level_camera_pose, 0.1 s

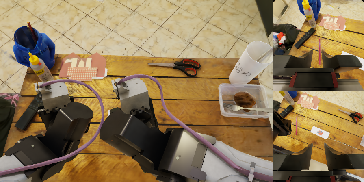R -6 538 194, -27 63 73, 94 -1 35, 44. L -209 598 244, -34 47 82, 94 11 32, 34. Camera 698, 1 88 47, 100 -1 0
R499635299473563573594499535044 L448650311466547582594511532034

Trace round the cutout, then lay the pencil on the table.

R499635299473563573594499535045 L451642311471552580594501533045
